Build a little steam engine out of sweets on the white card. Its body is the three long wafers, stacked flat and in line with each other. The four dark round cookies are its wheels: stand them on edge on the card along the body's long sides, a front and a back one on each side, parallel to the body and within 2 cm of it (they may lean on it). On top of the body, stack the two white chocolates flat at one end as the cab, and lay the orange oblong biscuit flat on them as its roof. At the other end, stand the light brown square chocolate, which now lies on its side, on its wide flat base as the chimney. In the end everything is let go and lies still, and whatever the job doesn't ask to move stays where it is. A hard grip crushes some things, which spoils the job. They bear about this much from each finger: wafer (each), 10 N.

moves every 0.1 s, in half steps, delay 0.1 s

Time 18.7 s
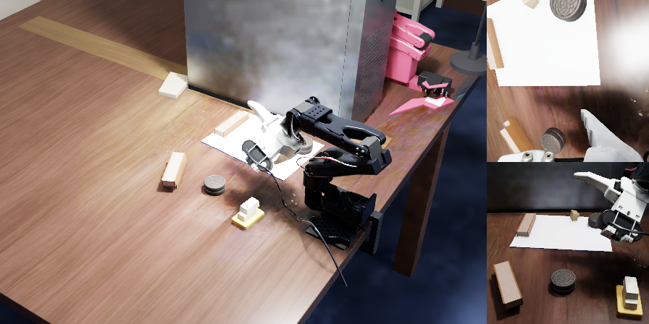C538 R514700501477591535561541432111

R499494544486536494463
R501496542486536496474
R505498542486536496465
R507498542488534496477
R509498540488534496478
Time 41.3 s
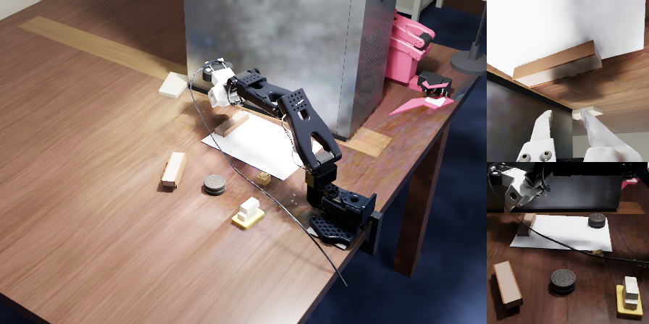C538 R490703551471574560410500457029

hold
R500514504
R496528508
R498534506498500498500
R498526504498500498500
R498518504
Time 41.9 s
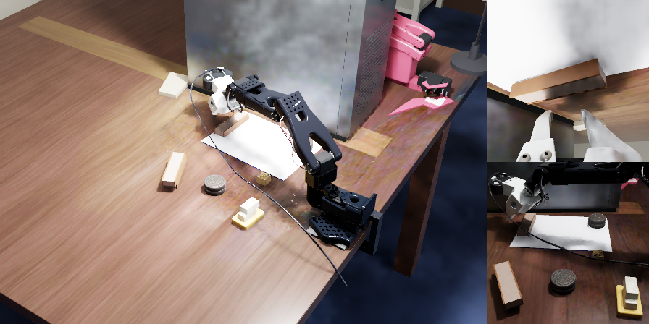C538 R490708551472576558410500457029

R498516502500500498500
R498512502
R500508504
R502504496500498498500
R506500490498496496500
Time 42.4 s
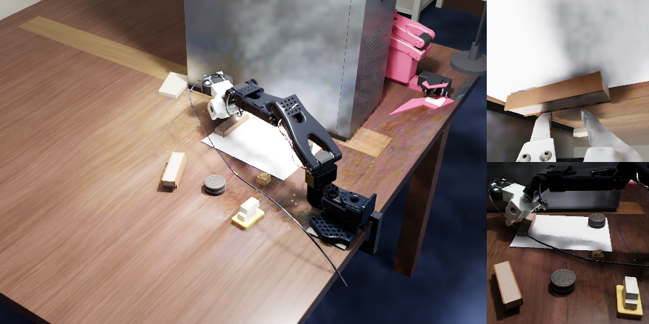C538 R490711552473577558410500457029

R510496488
R512496486498498496500
R516496478496498496500
R521498474494498494500
R523498472494498494500
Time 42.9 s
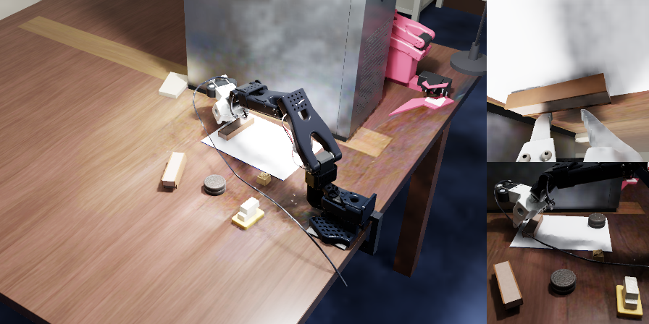C538 R493711547475580555410502457029

R523496472494500494500
R525496473494500494500
R523496470494498494500
R525498471492500494500
R523498470492500494500
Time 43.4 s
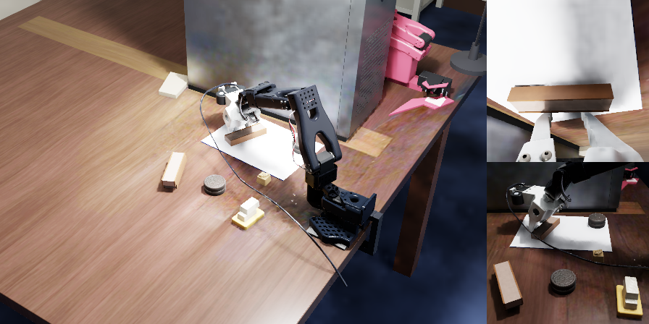C538 R500712540481586548410504457029

R514498482
R512496486498498498500
R516498482496498496500
R514498482496498496500
R508498490
